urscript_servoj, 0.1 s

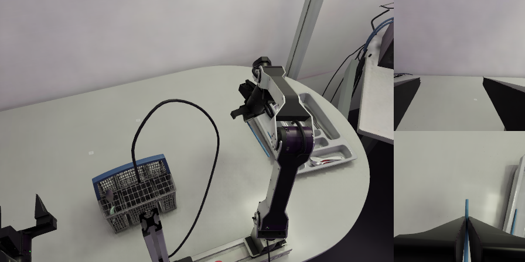R joints -20 102 82 -56 -10 -27, 365 -398 161, 27 7 -96, 15 -99 -3, 3. L joints 4 1 2 -1 5 -4, 238 292 232, 100 0 1, 0 -100 3, 89. Camera -213 -5 867, 62 -23 -75, -34 -94 0
servoj([-0.3470, 1.7804, 1.4293, -0.9783, -0.1756, -0.4671]) # right
rq_move(245) # right
servoj([0.0640, 0.0237, 0.0345, -0.0133, 0.0789, -0.0653]) # left
rq_move(0) # left

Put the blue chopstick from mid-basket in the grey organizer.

servoj([-0.4114, 1.9070, 1.5342, -1.0010, -0.1576, -0.5007]) # right
rq_move(255) # right
